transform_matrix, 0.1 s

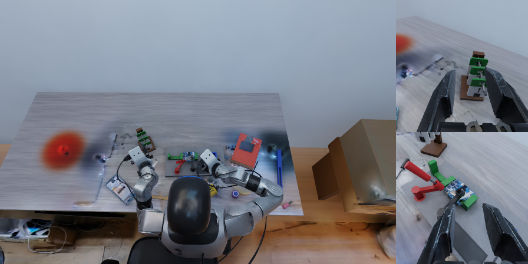R 296 -17 108, 61 60 -52, 73 -68 7, 32. L 322 265 166, 86 46 -22, 50 -86 13, 34. Camera -99 -28 1049, 50 3 -87, 2 -100 -2
right matrix: 0.308 0.730 0.610 0.296 0.420 -0.680 0.602 -0.017 0.854 0.071 -0.516 0.108; gripper: 0.032
left matrix: 0.131 0.498 0.857 0.322 0.220 -0.858 0.465 0.265 0.967 0.128 -0.222 0.166; gripper: 0.034

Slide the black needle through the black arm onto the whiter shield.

right matrix: 0.308 0.731 0.609 0.296 0.419 -0.679 0.603 -0.017 0.854 0.070 -0.515 0.109
left matrix: 0.338 0.553 0.762 0.291 0.309 -0.830 0.465 0.246 0.889 0.078 -0.451 0.101
